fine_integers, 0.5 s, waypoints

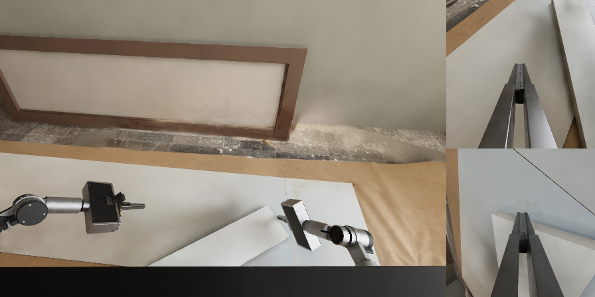R 506 -231 30, 52 26 -81, -72 -38 -58, 0. L 490 293 164, 33 -63 -70, -88 -47 0, 0. Base. Camera 143 -2 865, 66 0 -75, 0 -100 0
50555,-23078,3016,-22049,13407,-4340,0,49021,29298,16356,22106,-13305,9194,0,0,0,0

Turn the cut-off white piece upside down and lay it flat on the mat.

49514,-31937,9509,-22711,15251,-3602,7550,49019,29312,16354,22131,-13310,9177,0,0,0,9
